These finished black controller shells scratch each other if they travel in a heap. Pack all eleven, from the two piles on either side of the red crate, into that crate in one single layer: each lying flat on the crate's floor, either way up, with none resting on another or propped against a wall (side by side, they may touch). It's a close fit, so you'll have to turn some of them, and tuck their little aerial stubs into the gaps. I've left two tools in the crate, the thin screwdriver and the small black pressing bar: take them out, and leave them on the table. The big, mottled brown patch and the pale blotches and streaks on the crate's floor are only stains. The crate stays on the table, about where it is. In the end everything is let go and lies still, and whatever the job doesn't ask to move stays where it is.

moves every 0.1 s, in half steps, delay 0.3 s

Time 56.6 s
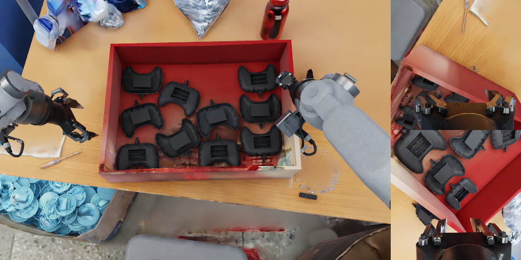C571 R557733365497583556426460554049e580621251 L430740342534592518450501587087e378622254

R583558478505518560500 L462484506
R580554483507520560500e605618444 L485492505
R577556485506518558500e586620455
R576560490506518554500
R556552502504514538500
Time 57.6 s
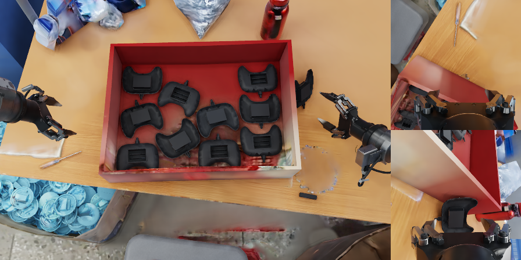C571 R585758358452556568490420559084e615659238 L418735342534592519449501586087e376623249

hold
hold
R483522524
R466542548500498498500
R455550557
R463548557
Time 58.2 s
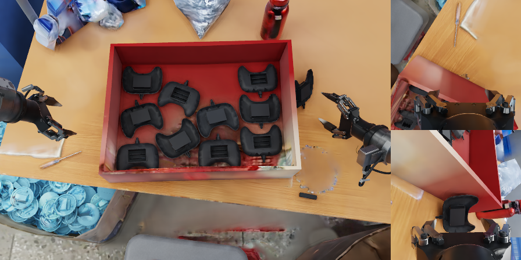C571 R585759360452555569492419559084e615661240 L418735342534592518449501586087e376623249

R472540543e484530550
R480528531e492528530
R491514516500500500460
R495504507500500500460
R499498504500500500469
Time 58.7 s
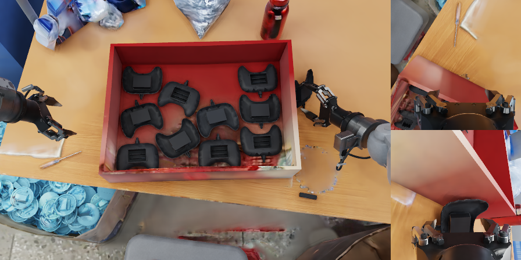C571 R576769372452555568490420559085e610665256 L418735342534592518449501586087e376623249

R500500502500500500476
R507472496500500500476
R515444493500500500476
R526404488
R529386481e527474416
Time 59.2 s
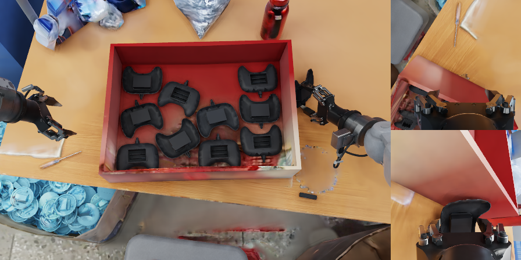C571 R576770373452556568490420559068e610666256 L418735342534592518449501586087e376623249

R498380492498500490490e515462427
R460382505493500477490
R403406515487500470490
R379438518482502465490
R359472512475504469490
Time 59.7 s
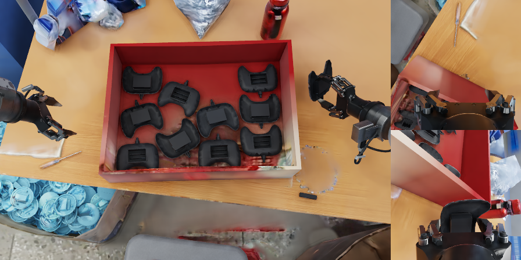C571 R581747370457561567486423562068e612657244 L418735342534592518449501586087e376623249

R361478518471510471490e403430591
R365492519465512479490e393452603
R364496525463514488490
R376500533460518494490
R376502533457518499490
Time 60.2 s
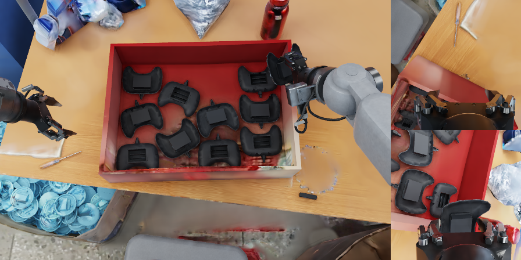C571 R552736375481583553473444578068e593637258 L418735342534592518449501586087e376623249

R389506536460518505490
R396508539467518507490
R427514532477516505490e435570567
R446518524485512505490e458566550
R476512513493508506490
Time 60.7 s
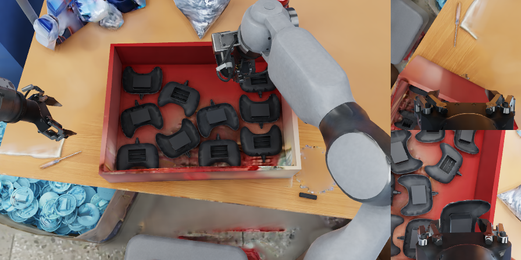C571 R520738380488598519484479597068e563638284 L418735342534592518449501586087e376623249

R492502508
R499496504
hold
hold
hold
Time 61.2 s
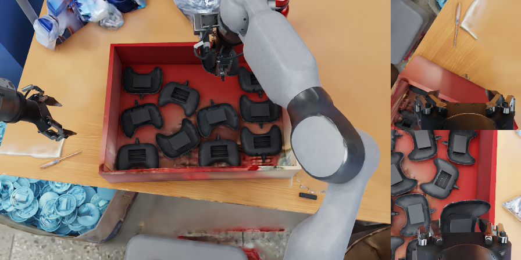C571 R511741384487599510492489599068e554649293 L418735342534592518449501586087e376623249

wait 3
R499534504
R498570509
R500608508498500498490
R502622510
R504600507e507574523
R504574501e514560515
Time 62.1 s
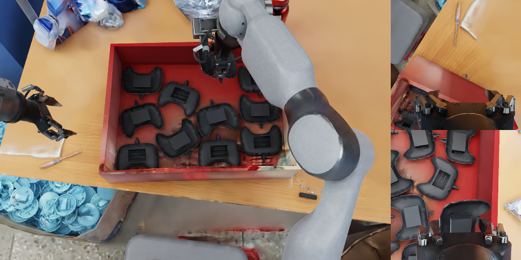C571 R510749385486598510492489599068e554653295 L418735342534592518449501586087e376623249

R498550502
R503546503
R505540503
R507538503
R508526500500500498514e509530504
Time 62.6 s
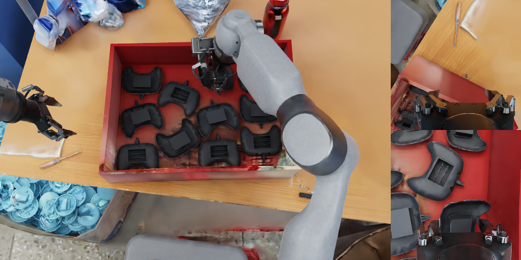C571 R510770386486599509492490599069e554667300 L418735342534592518449501586087e376623249

R510516500499500496508e513526501
R506506499498502500506
hold
R508466498
R513434495
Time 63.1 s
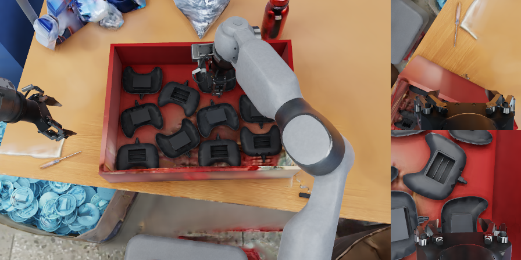C571 R510776386487599509491490599076e555672300 L418735342534592518449501586087e376623249

R522388497
R526368496
R538366504
R547374510e520456477
R546402513502500500512e515472484
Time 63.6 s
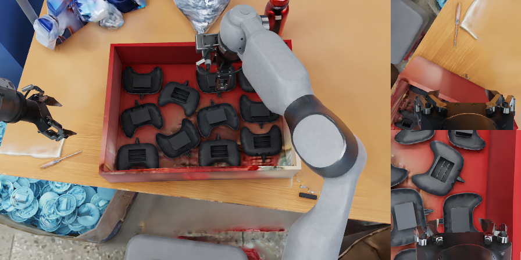C571 R513761385487599508492491599076e558665298 L418735342534592518449501586087e376623249

R536422513504500501512
R517462504502500500509
R509486502
hold
hold
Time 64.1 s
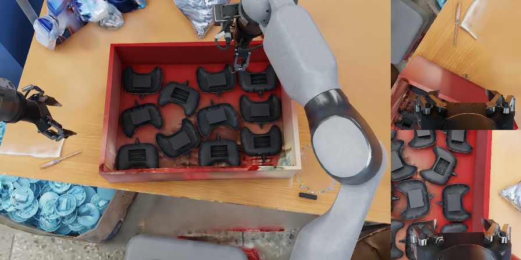C571 R522736386487599509491490599086e562655294 L418735342534592518449501586087e376623249

hold
hold
hold
hold
hold
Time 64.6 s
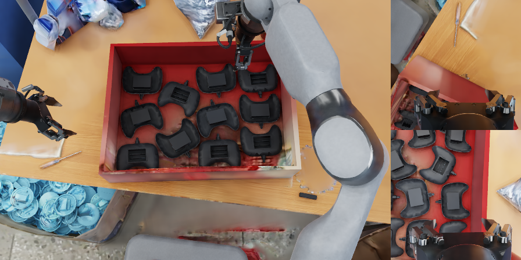C571 R523735386487599509491489599087e562654293 L418735342534592518449501586087e376623249

hold
hold
hold
hold
hold
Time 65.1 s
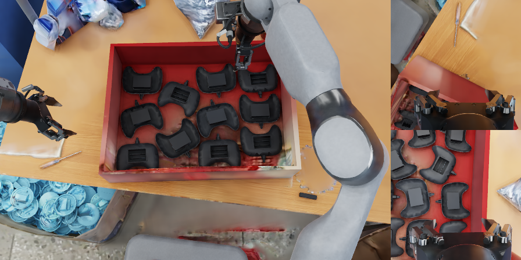C571 R523735386487599509491489599087e562654293 L418735342534592518449501586087e376623249

hold
hold
hold
hold
hold
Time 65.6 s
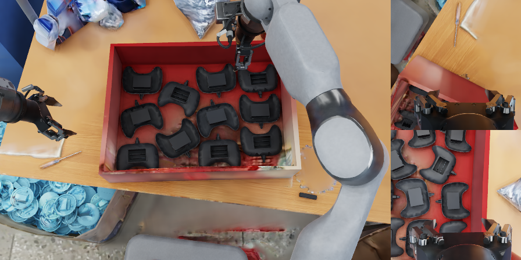C571 R523735386487599509491489599087e562654293 L418735342534592518449501586087e376623249

done
